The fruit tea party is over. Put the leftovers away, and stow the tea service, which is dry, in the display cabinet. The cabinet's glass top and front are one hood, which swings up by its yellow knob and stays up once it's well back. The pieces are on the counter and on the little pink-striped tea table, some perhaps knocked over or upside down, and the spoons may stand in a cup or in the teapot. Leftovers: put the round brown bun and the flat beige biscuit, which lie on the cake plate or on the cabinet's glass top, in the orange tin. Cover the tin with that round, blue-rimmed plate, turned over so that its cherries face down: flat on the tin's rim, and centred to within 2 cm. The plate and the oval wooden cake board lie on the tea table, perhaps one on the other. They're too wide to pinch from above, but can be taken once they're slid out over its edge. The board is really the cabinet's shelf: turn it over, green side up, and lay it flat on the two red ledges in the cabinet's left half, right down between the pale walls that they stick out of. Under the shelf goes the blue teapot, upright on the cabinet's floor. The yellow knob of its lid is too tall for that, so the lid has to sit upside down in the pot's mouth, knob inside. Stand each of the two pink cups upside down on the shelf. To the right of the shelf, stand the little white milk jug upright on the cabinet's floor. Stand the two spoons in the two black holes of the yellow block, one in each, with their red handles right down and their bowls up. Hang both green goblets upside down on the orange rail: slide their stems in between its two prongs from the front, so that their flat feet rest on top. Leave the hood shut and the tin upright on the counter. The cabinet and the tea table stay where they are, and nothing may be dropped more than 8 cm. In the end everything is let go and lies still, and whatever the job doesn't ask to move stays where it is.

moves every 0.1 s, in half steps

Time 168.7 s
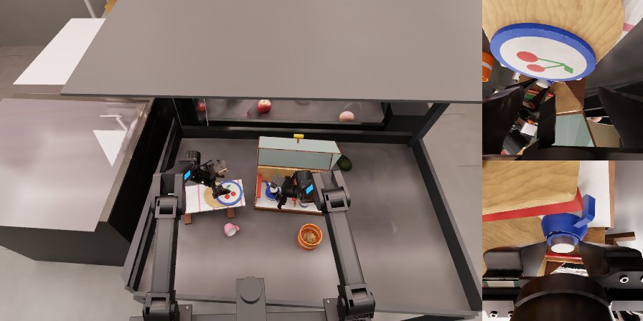C555 R528779405440567544452514413045 L477761402569571517466511593083

R498506496482500495490
R498508496478500493490
R498508496476500493490
R498508494478500495490
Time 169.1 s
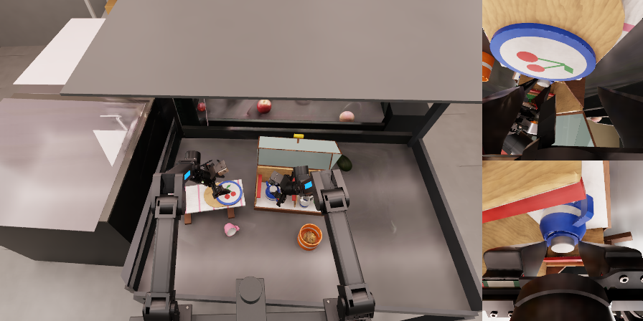C555 R528780405443574536452506412045 L477761402569571517466511593083

R498506494482498497490
R500506494486498497490
R500504494492500498490
R500504494
